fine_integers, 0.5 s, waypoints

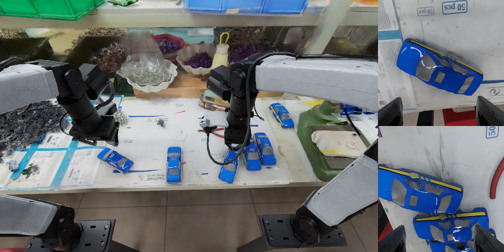R 232 -147 102, -1 -5 -100, 99 -14 0, 61. L 234 249 103, 4 -1 -100, -7 -100 1, 65. Camera -79 0 549, 64 -2 -77, -3 -100 0
23201,-14736,10173,23395,20405,-623,6074,23385,24933,10336,31263,-1126,604,6522

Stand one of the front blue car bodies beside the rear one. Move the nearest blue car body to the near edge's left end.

25614,-26481,9829,31283,3666,112,6014,22603,24515,8597,27437,15275,-2,6588
